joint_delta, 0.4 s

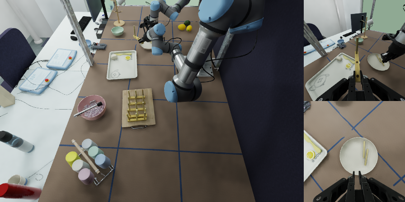R joints 36 -73 112 -88 110 106, 413 -264 114, 6 1 -100, -67 -74 -5, 16. L joints -29 -127 -99 -131 -90 -26, 494 -23 247, 47 -58 -66, -77 -63 0, 18. Camera 357 1109 1015, 3 -57 -82, -100 -4 -1

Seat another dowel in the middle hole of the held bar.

R510511484477535515499 L500500500500500500482
